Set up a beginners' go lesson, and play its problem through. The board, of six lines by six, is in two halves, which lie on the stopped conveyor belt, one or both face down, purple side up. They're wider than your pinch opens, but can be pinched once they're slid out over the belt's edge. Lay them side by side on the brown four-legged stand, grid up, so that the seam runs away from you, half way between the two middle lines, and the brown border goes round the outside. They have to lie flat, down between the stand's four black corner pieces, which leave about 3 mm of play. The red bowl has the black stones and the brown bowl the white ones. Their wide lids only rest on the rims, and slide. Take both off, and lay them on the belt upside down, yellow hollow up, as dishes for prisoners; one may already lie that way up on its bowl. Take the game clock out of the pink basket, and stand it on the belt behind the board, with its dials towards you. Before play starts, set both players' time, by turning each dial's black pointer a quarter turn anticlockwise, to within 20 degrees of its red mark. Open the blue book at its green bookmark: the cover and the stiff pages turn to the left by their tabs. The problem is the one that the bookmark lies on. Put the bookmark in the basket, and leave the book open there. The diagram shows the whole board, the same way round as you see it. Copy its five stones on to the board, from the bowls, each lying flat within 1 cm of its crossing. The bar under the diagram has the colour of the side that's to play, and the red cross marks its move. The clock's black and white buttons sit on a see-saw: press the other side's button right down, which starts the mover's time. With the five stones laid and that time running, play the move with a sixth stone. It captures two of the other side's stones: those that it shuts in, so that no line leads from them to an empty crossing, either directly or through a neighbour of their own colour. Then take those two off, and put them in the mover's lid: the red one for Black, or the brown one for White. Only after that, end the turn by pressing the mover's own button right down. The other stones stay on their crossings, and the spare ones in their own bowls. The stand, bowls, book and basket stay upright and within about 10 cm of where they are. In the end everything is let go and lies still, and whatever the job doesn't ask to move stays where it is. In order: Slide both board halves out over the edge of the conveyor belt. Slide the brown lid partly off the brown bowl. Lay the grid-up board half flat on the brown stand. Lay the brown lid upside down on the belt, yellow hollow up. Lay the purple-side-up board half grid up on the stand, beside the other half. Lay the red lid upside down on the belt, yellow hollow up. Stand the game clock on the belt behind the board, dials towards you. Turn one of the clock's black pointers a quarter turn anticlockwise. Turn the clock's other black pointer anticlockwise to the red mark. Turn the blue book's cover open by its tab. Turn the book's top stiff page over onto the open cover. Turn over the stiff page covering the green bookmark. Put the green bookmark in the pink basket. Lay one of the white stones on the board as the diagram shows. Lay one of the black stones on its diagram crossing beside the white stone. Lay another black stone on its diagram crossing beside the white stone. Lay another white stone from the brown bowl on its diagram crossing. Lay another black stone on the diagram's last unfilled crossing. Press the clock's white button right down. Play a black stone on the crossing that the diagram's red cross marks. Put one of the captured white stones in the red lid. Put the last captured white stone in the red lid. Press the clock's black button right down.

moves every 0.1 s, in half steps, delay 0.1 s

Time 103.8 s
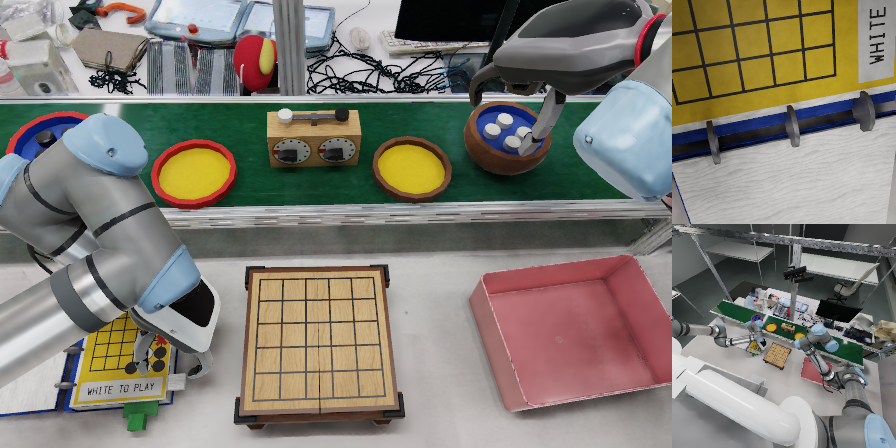C559 R566609362477596488453500588091 L441684293471568433589545508062

hold
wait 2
L498516499
L498532499
L498552499
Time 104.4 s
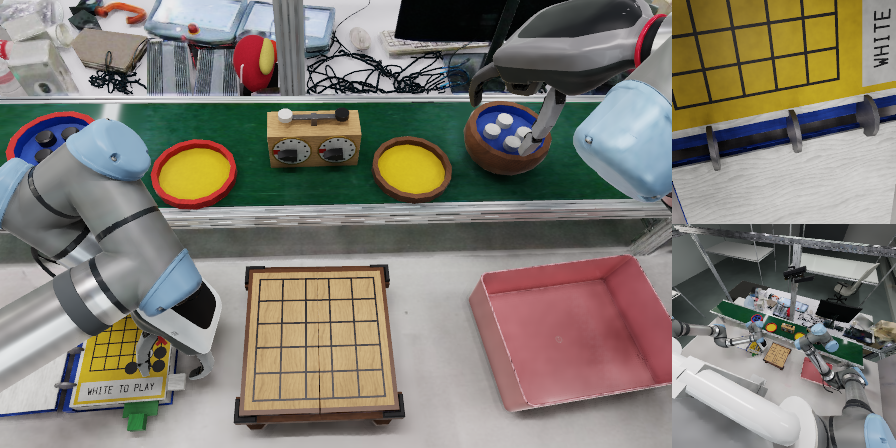C559 R566609362477596488453500588091 L441686293471568433589545508062

L499558497
L495550497
L490538497
L479518498
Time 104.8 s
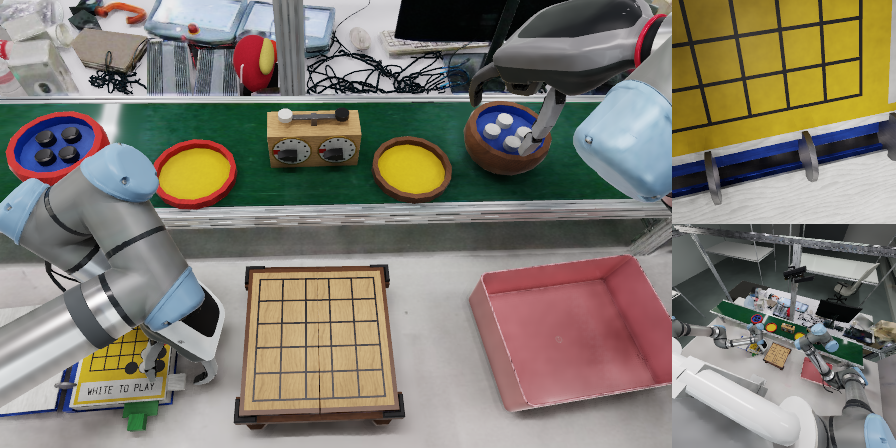C559 R566609362477596488453500588091 L441695293471568433589545508062

L470508496
L472492497502500496496
L478482500503500495500
L491454500503500486496
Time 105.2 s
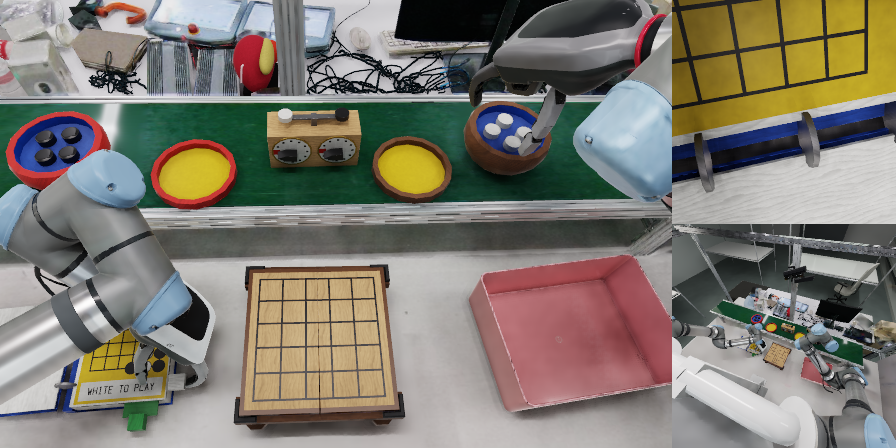C559 R566609362477596488453500588091 L436696292472568433589545508062

L498434499501500480500
L496410498503500472491
L490402497503500472492
L470388494504498470489
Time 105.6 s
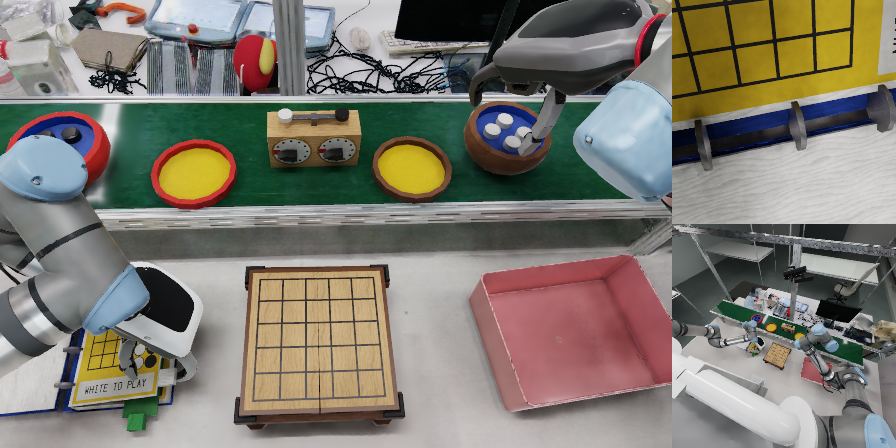C559 R566609362477596488453500588091 L436684291481572434594532508053

L457384492501498471492
L434386489503500472493
L423394488503500472495
L411414489504500475500
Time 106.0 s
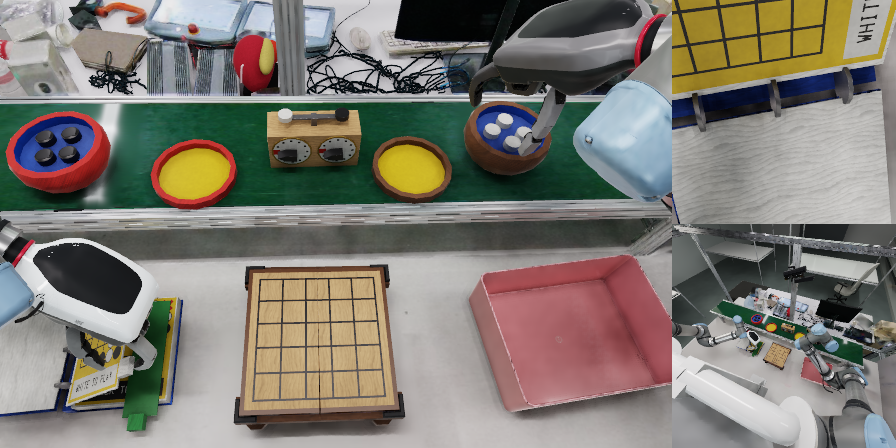C559 R566609362477596488453500588091 L427663290495576435599514509035

L410430488501500476500
L408450492502500479500
L409458490501500480500
L410472493503500481500
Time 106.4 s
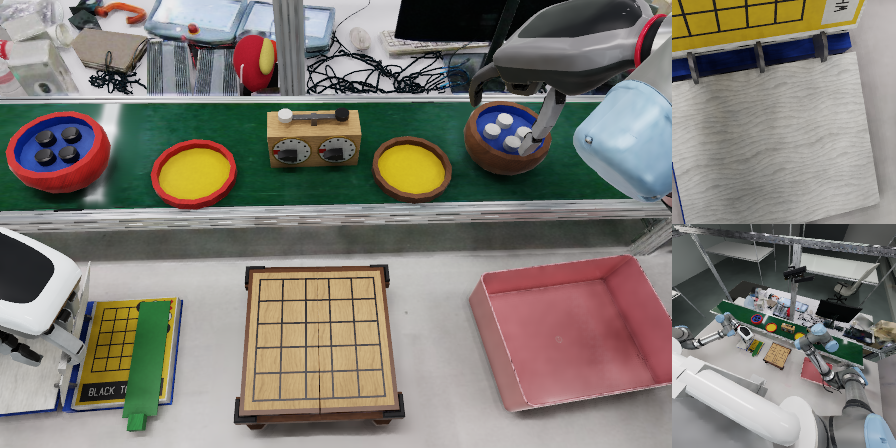C559 R566609362477596488453500588091 L411651288506577436600499508033

L408480492502502483500
L414492493502508483500
L423496493503516486500
L426506492503520486500
